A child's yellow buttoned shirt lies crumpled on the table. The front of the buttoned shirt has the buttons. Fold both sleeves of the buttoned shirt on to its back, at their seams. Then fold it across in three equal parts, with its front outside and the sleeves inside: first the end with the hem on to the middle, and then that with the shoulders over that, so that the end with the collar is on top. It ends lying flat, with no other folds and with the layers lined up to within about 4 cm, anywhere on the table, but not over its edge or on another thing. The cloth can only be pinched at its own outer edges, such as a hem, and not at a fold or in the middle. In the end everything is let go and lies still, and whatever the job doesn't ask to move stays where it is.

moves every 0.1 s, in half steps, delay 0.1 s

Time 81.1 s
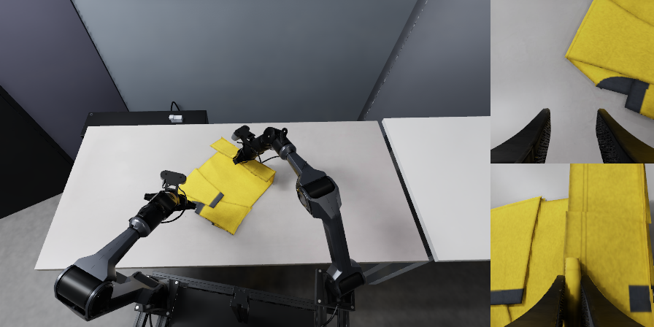C557 R487728397439578514560533573012 L433719352485585551597523491036

R462534462514500497490 L448488491509484476500
R468538468518500495490 L450486491511484479500
R473536475520502495490 L454486494513484481500
R481518485516502499490 L470488498511490487500
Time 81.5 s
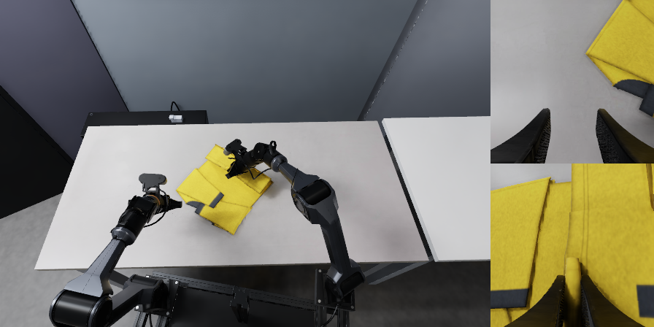C557 R482738390443580518560526576012 L423717350489584553599511503036

R484510493514502499490 L476488501511492489500
R490508497514502499490 L480488501511492491500
R492508500514502499490 L480488501510492493500
R492508498512502499490 L482488501510492495500
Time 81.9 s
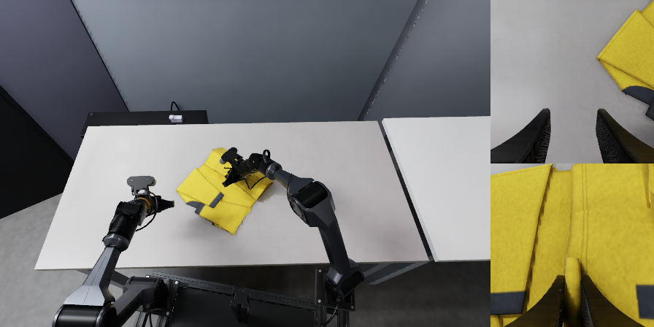C557 R479743387445580523561519577012 L418716348490582556599506510036

R494504500512502501490 L486490503510494495500
R494504500510502501490 L488490503508496494500
R496502500508502500490 L490492505508496494500
R494502500508502500490 L490490505508496494500
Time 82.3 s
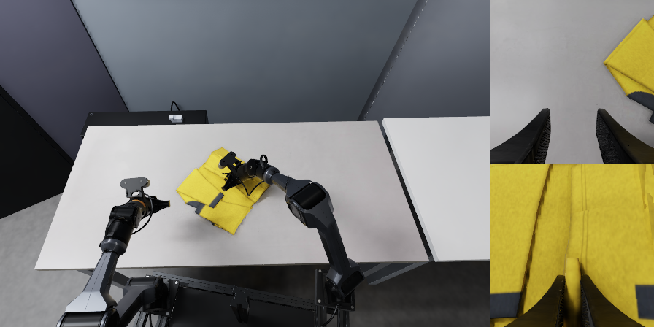C557 R478746386447580527561514578012 L415715348489581558599503514036

R496506500508502498490 L490490505508496494500
R498502500506502500490 L494492506506498496500
L498494506
R502496504 L500496506
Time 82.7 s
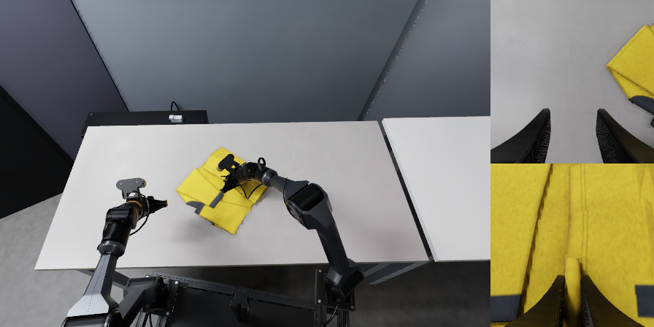C557 R478748386448580530561511578012 L413714347489580560599501516036

R500494504502502502525 L500496506
R500494504502502502525 L502496506
R502496502502502502518 L502496508
R500496500 L502496506
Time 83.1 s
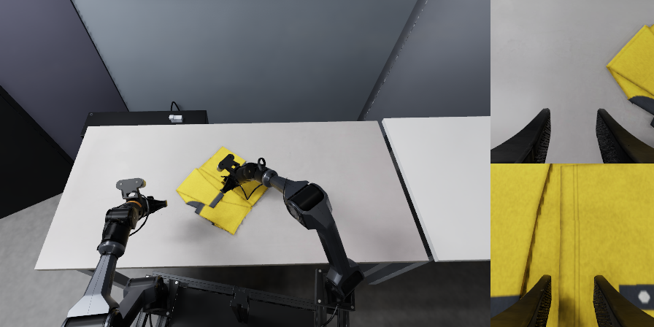C557 R478748386447580530561511578035 L413714347490579560599501516036

R500496500 L500498504
R500494502
R500494502
R500494502
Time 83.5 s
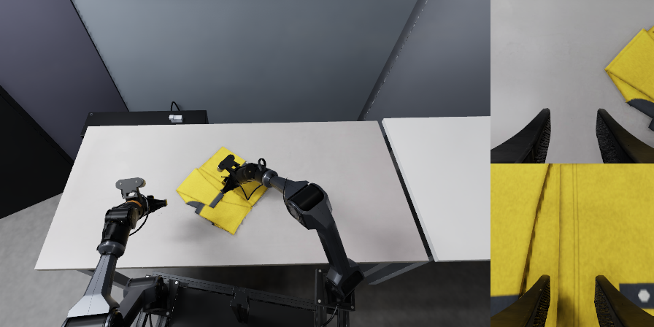C557 R478748386447579530562511578036 L413713348490579561599500516036

R500494502
R500496502
hold
hold
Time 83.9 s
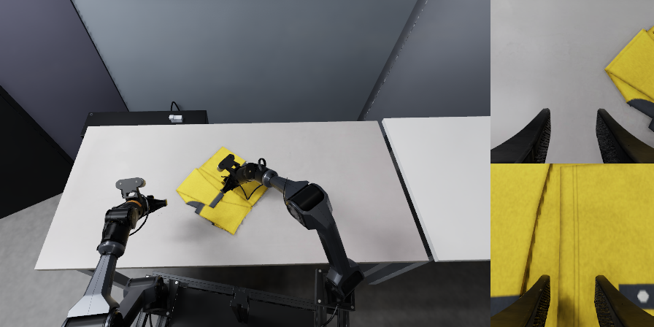C557 R478748386447579531562511578036 L413713348490579561599500516036

hold
R498468500500498498512
R496436498500496498512
R471416476500490496506
R448412457502482492500
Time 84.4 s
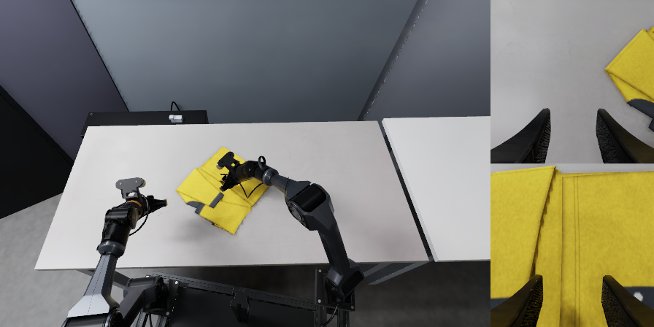C557 R477742386447579531561510578047 L413713348490579561599500516036

R418442427501476488500
R393472402499472484500
R386508394499472482500
R388538394499474482500
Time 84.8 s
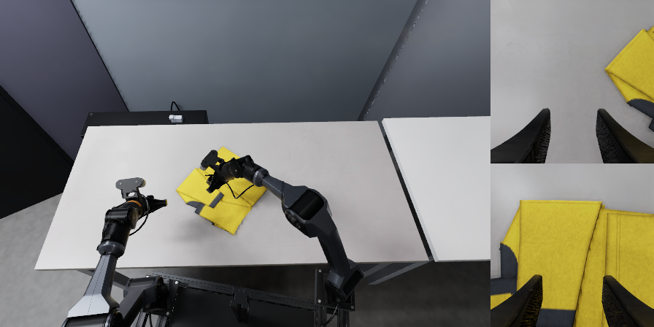C557 R466730378446580527553507585048 L413713348490579561599500516036

R409586411497480476500
R428618428498486472500
R464594460497494478500
R489556483499498486500
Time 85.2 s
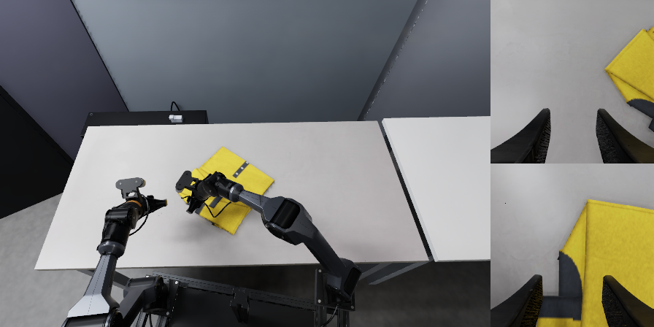C557 R447741361453586520541501591048 L413713348490579561599500516036

R502520498498500494500
R502504502
R502506502
R504506502
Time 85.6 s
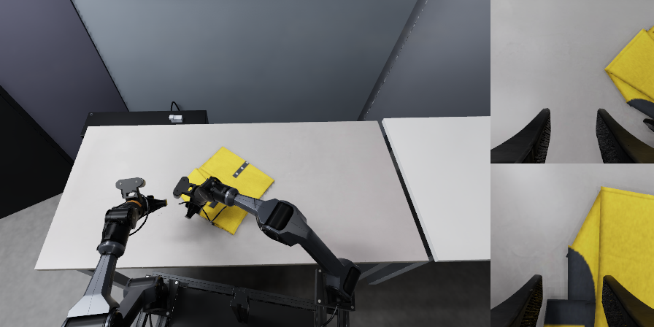C557 R446745360455587519540500592048 L413713348490579561599500516036

R504508502
R504510500
R502508500
R502504500
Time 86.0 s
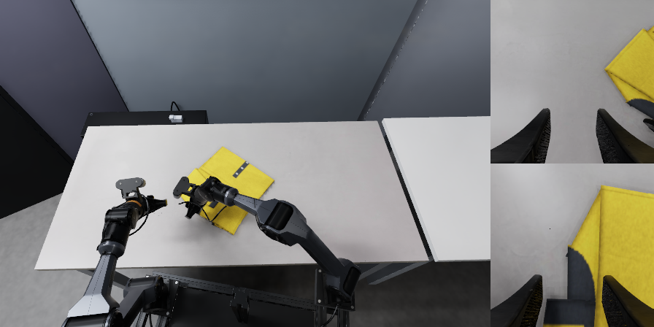C557 R446746360456588519540500592048 L413713348490579561599500516036

hold
hold
hold
R494502502502498500478
R490504503500498500478
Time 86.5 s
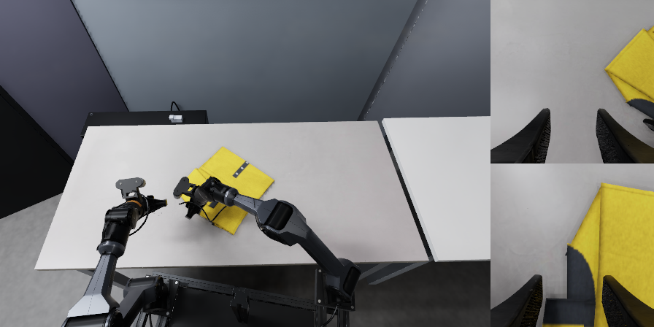C557 R446746360456588519540500592042 L413713348490579561599500516036

R486506503500498500490
R488506499
R488506499
R486506499
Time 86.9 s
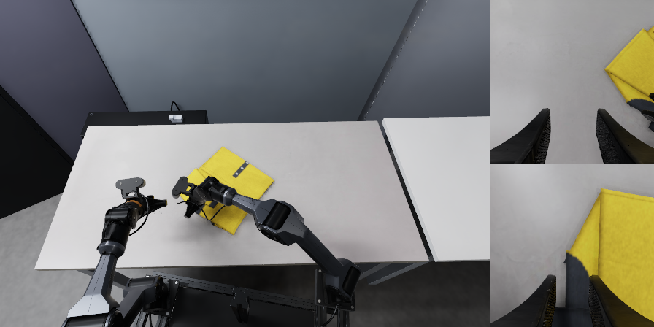C557 R444747361456588519540500592026 L413713348490579561599500516036

R482508499
R486506495
R490510493
R492514492
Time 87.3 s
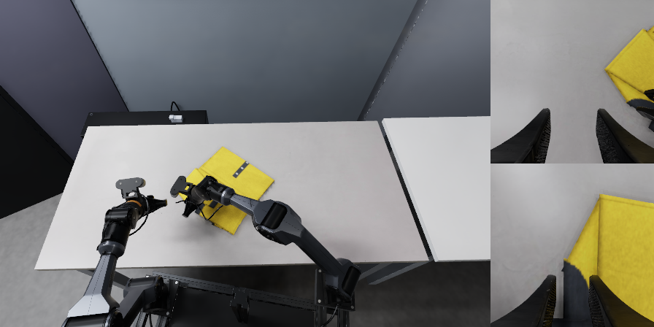C557 R443748362456588519540500592026 L413713348490579561599500516036

R494518492
R494518492
R492518494
R492520494
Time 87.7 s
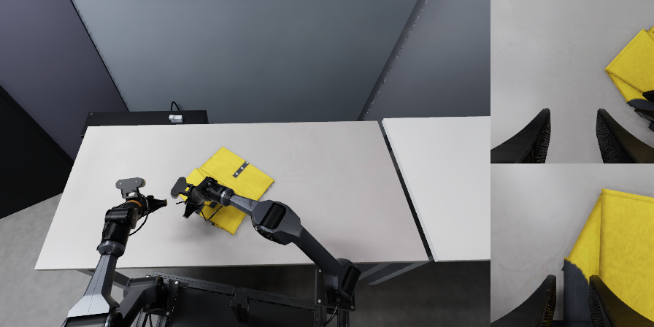C557 R443750362457588519540500592026 L413713348490579561599500516036

R492522492
R492524492
R492524492
R492522492
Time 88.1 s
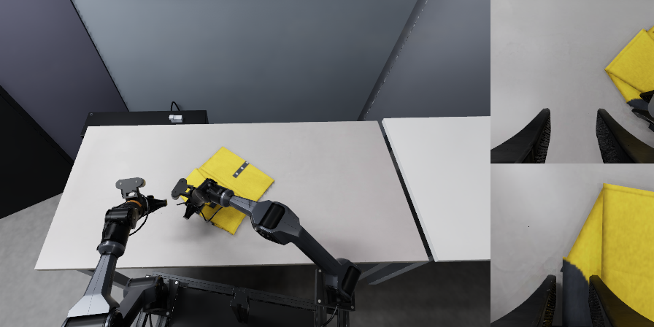C557 R443753362457588519540500591026 L413713348490579561599500516036

R494524492500496500500
R495528490
R500500500500500500500
hold
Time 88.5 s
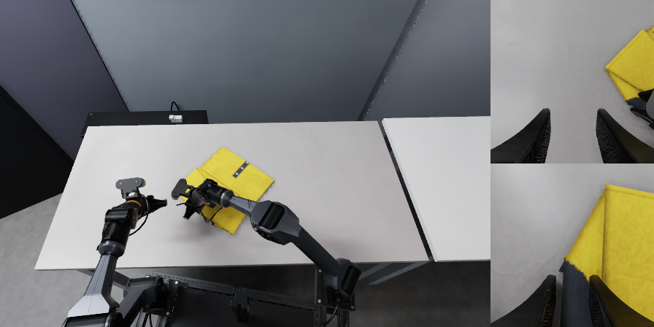C557 R442753363456588520540499592026 L413713348490579561599500516036

R500504498
R500504498
R500504498500500500474
R500504498500500500474
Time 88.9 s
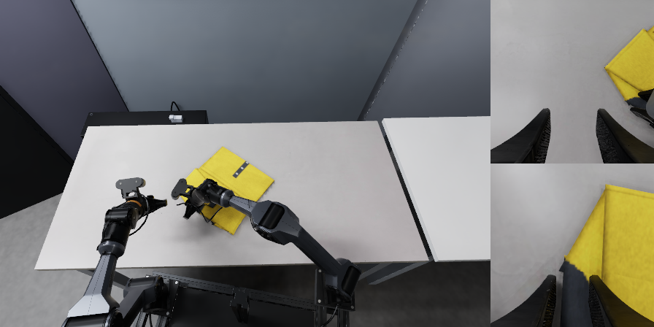C557 R442753363456588520540499592019 L413713348490579561599500516036

R500506496498500500488
R500506496500500500489
R500506498500498500489
R500504498
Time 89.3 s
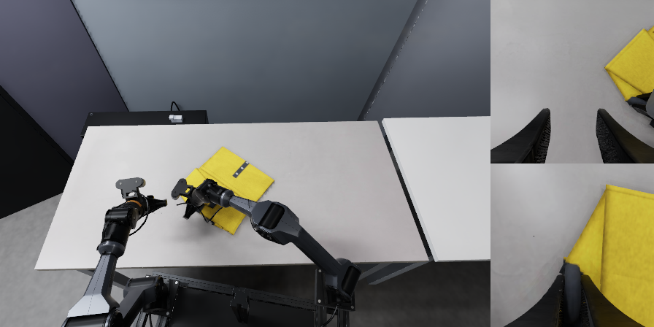C557 R442753363456588520540499592012 L413713348490579561599500516036

R500504498
hold
hold
hold
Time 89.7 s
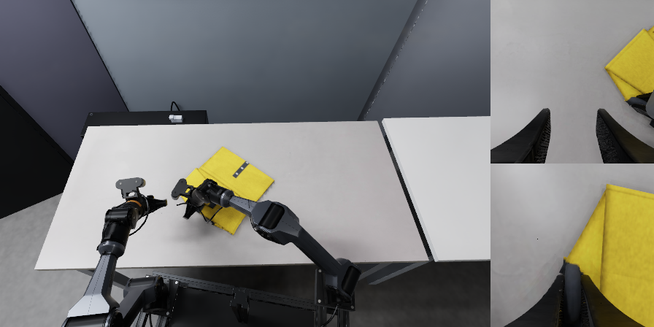C557 R442753363456588520540499592012 L413713348490579561599500516036

R502472502488502507490 L492500498500496500500
R504442504473502517490 L484500495500492500500
R509420511465502526490 L478500493500490500500
R511398517464502532490 L476500493500490500500
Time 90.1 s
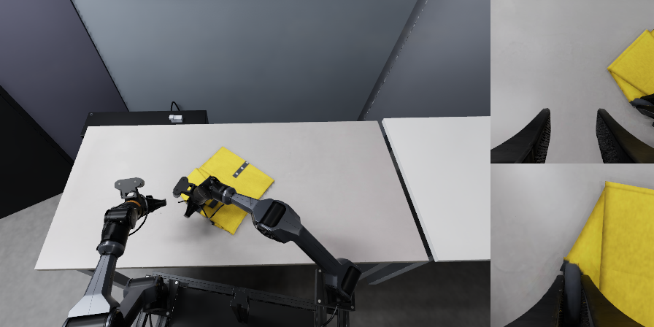C557 R443752363453587512540509591012 L412713348489579561598500518036

R509386523466502536490 L476500491500490500500
R511386527468502538490 L476500491500490502500
R516390529468502538490 L476498491500490502500
R522394533470502540490 L477498489500490502500
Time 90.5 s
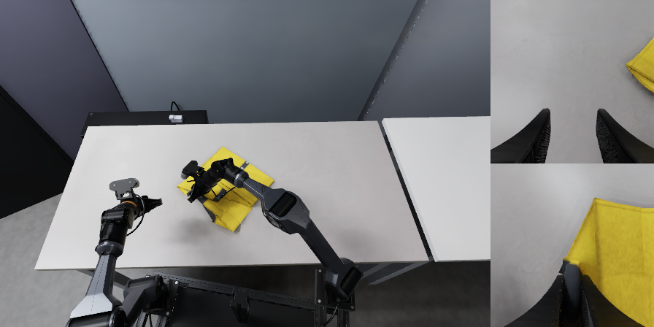C557 R446739367438579497540535585012 L408714347486579560597500524036

R528398538472502539490 L475498489500490502500
R530402542476502539490 L473498487500490502500
R520420529482502531490 L479498489500492502500
R526430531485502527490 L481498489500492502500
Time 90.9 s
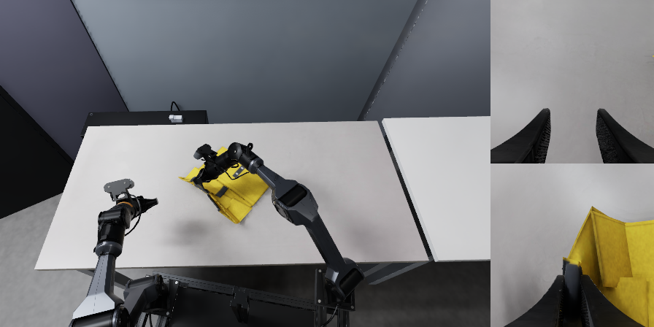C557 R451727375424564489536555575012 L404714346482579559595499530036

R532436538485504527490 L479498489500492502500
R536438542485506527490 L477498489500492502500
R543448552489510523490 L477498487500490502500
R547456557491512520490 L477496489500490502500
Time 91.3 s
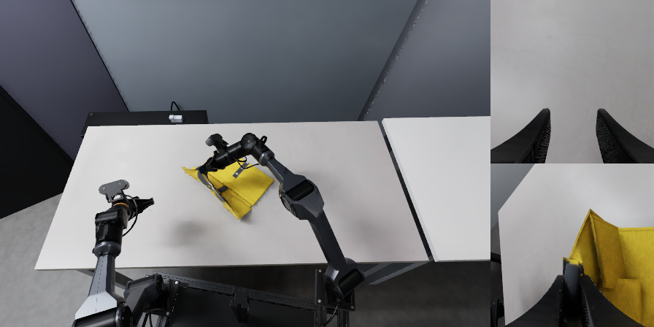C557 R457720383416552489532567567012 L401714345479579558594500535036

R549460559491512518490 L475496489500490502500
R534466540493508514490 L481496489500492502500
R534476542495508512490 L479498489500492502500
R538486546496510508490 L477498489500490502500
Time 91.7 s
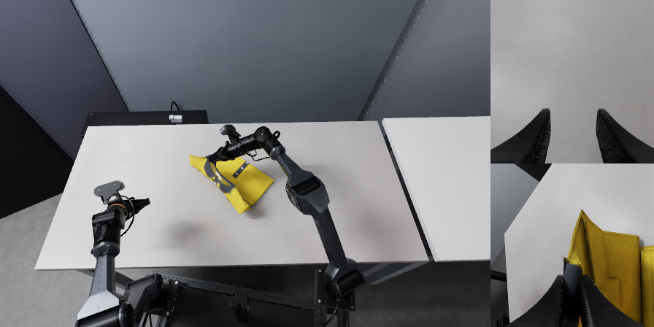C557 R465718393411546494533572561012 L397714344476579557592499539036

R547492555494514508490 L473496489500490502500
R538490542494510506490 L480496491500492502500
R536500542496510504490 L480496493500492502500
R536510542496510502490 L478498493500492502500
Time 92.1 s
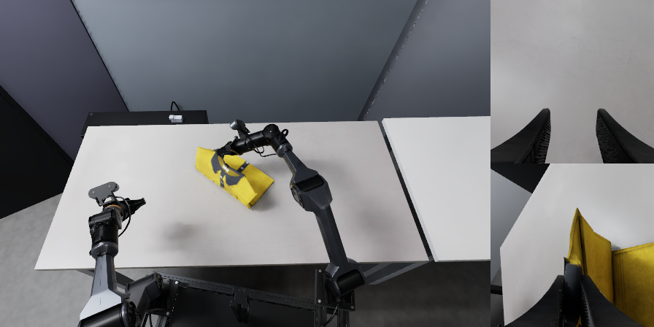C557 R472720402410544500537574556012 L394714343473579555590499544036

R539518548494512502490 L472498490500490502500
R530512536496508502490 L478500493500492502500
R528522534500508498490 L480500493500492502500
R528532534502508494490 L476500493500492502500
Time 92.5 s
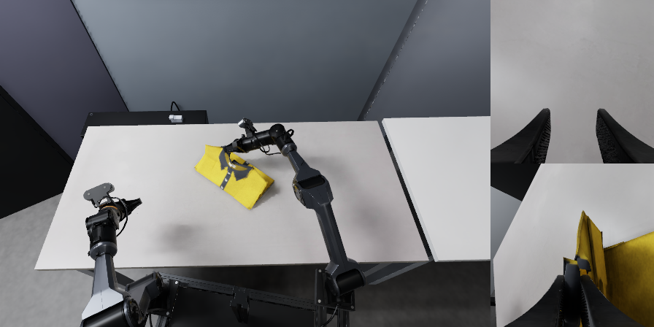C557 R478725409411545505541576550012 L390713341470579554587499549036

R528540538505508490490 L474500493500490502500
R524530533504506492490 L478498495500494502500
R521528527506504492490 L482498497500494502500
R513524519508502492490 L484498497
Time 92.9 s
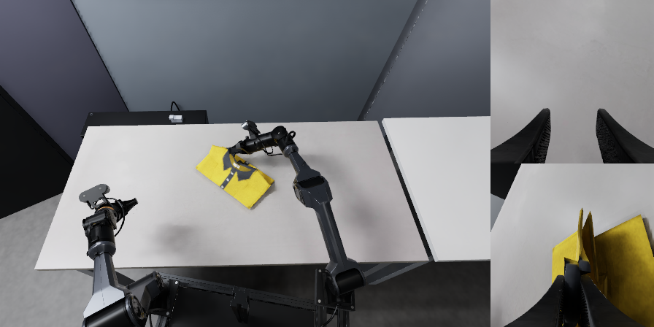C557 R482734413413549507546574549012 L387714340468579552585499553036

R509520517510502493490 L486498497500496502500
R507516514510500493490 L486498497
R505514510508500494490 L490498497500496502500
R506510508506500494490 L490498499
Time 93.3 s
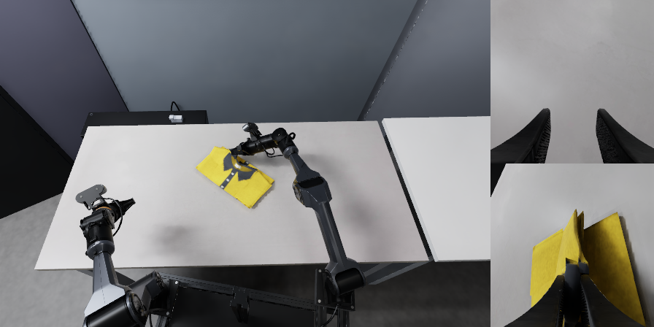C557 R484739415415552510550571550012 L385713340466579551583500555036

R504506508508500496490 L492498500
R504506508506500496490 L492500500
R504508508506498496490 L492500498500498502500
R504510506506498494490 L492500498
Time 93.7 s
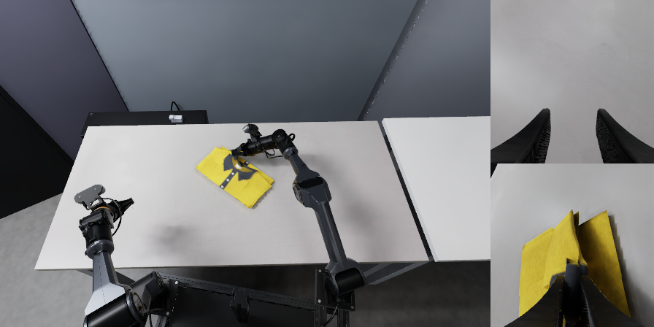C557 R485742416416554512551569551012 L384713339466579551583500556036

R504508506504498494490 L494498500
R504506504504498496490 L496500500
R504506502
R504508500504498496525
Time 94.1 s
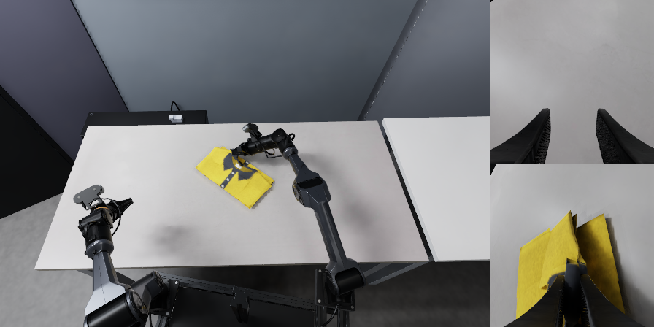C557 R485742417417554512552568551012 L384713339465579551582500557036

R504508500502498496525
R502506500502498496518
R500494500
R498486500
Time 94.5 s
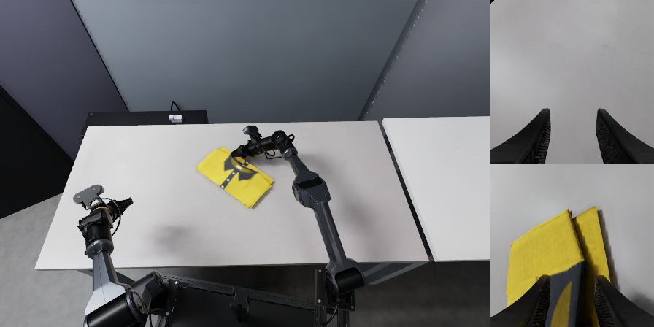C557 R486745417418556512553567552036 L383713339465579551582500557036

R496484500
R496486500
R498486500
R498488502
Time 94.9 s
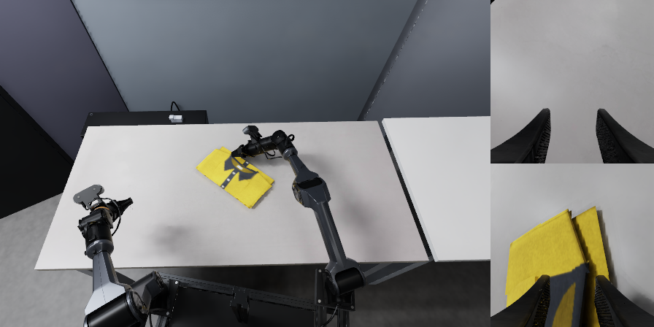C557 R486745417418556512553567552036 L383713340465579551582500557036

R498490502
R498496500
hold
hold
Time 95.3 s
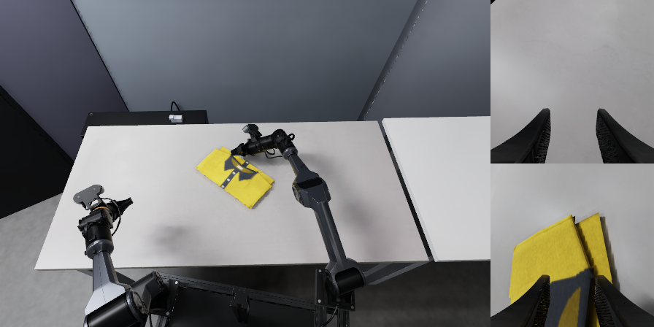C557 R485743417418556513553566553036 L383713339465579551582500557036

hold
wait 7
R516468505504506498500
R534438510506512494500
R566414500505516486500
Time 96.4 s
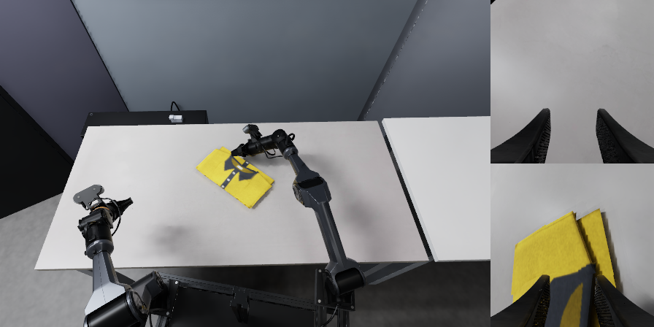C557 R486742416418556513554567551036 L383713339465579551582500557036

R597406491503522478500
R624428461496524470500
R638450437490526463500
R643472418488528461500
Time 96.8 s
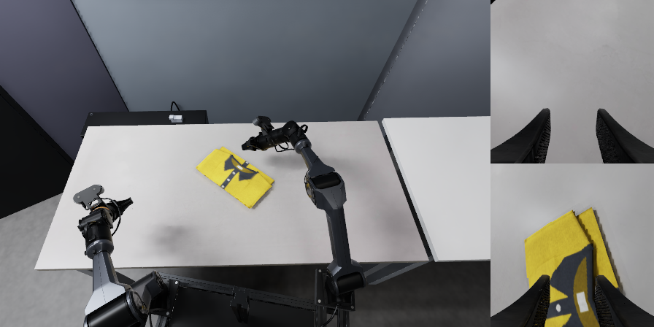C557 R501726411427566520566559545036 L383713339465579551582500557036

R641484408490528459500
R641490404496530460500
R639492403500532460500
R639492403506534462500
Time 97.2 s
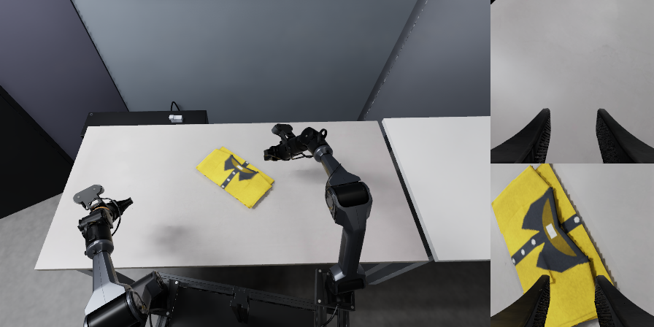C557 R523721394447581525584545531036 L383713339465579551582500557036

R641492404510534464500
R641492404516534467500
R641492406520534467500
R639488407524536467500
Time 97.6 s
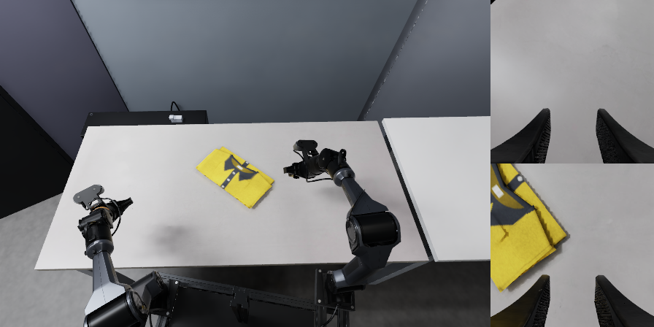C557 R545719375469588537595526517036 L383713339465579551582500557036

R641484408528536467500
R641478409534538468500
R641472411540540466500
R595480447529526476500
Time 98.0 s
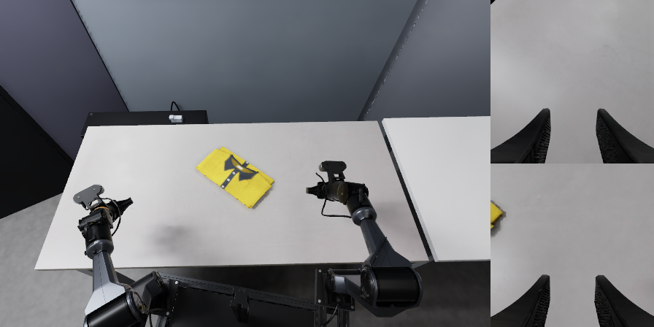C557 R568715357494584554600507500036 L383713339465579551582500557036

R549488481517514487500
R518492503506504494500
R508494506
R508496506
